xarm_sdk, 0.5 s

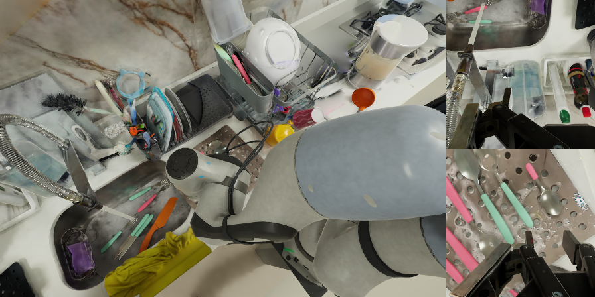R 303 -112 284, -2 -12 -99, -86 51 -4, 40. L 346 352 594, 48 2 -88, 2 100 3, 87. Camera 131 -47 1014, 36 -26 -90, -58 -81 0
right.set_servo_cartesian([303.0, -112.3, 283.7, -177.6, -6.3, -120.7])
right.set_gripper_position(388)
left.set_servo_cartesian([345.7, 352.1, 594.4, 178.1, 28.8, 178.0])
left.set_gripper_position(845)

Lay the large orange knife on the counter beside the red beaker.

right.set_servo_cartesian([340.1, 10.9, 233.5, -177.4, -1.0, -166.8])
right.set_gripper_position(386)
left.set_gripper_position(847)
